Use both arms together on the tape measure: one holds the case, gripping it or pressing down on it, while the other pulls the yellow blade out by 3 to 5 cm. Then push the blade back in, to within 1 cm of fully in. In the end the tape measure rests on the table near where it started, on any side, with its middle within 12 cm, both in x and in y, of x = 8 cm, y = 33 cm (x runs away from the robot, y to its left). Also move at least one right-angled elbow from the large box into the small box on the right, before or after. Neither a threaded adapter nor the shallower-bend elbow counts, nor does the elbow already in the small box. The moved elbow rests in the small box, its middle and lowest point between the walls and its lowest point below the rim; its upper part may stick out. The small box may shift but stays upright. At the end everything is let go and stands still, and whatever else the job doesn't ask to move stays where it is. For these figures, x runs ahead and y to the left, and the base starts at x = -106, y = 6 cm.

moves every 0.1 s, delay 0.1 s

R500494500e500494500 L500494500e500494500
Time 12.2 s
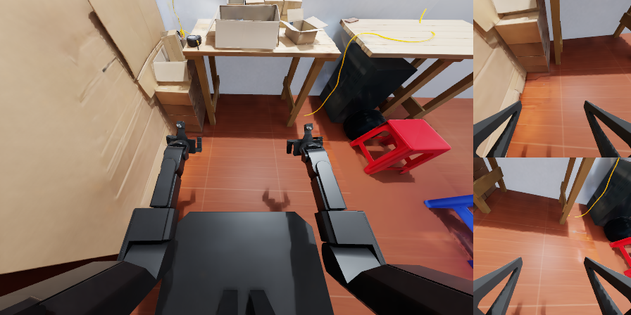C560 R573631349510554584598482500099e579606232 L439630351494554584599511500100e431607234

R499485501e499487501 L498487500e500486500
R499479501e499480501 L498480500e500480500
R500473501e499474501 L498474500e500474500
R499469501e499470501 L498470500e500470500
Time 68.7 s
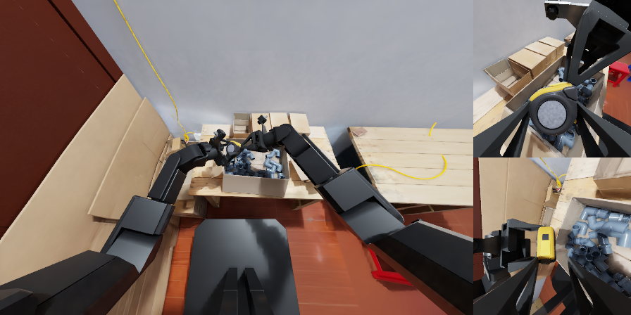C560 R505618330420560509559575530047e590593263 L495622331578543546552497415067e422603242

R523472494 L502498500
R538466499503500501500 L499500502
R552465506504503499500 L491504504
R539476508504504498500 L490505503
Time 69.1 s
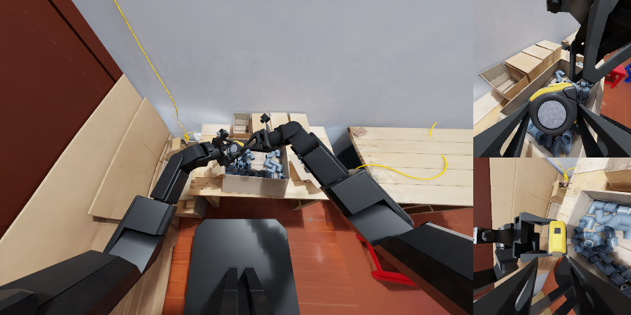C560 R510611325418557503555578530048e594592261 L498620330580541545550496414067e423603242

R518484505504502499500 L491505503
R507490503 L492505503
R506491503 L493505502
R506491503 L496502501
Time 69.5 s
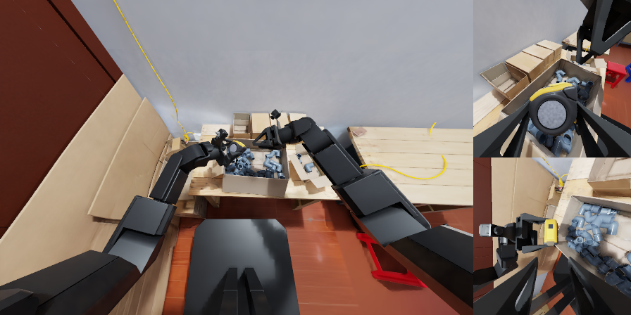C560 R516609326419558506557576530048e599590259 L497620330579541545551497414067e423603242

R506490504 L498502501
R506492504 L498502500
R505495503
R504497503
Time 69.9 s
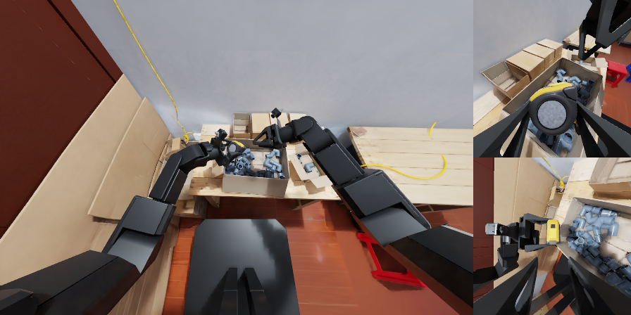C560 R516607326419558506557576531048e599590259 L496620330579541545551496414067e423603242

R504498502
R504499502
R502499501
hold
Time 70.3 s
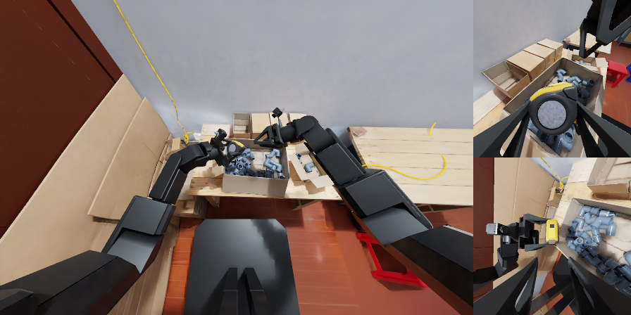C560 R517607327419558507557576531048e600590259 L496620331579541546551497414067e422603242

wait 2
R502500500 L492499497498497502490
R505500500500500498500 L484499494496494503490
R510500500501501497500 L473495487494491504490
R512499500501501496500 L467495480492489507490
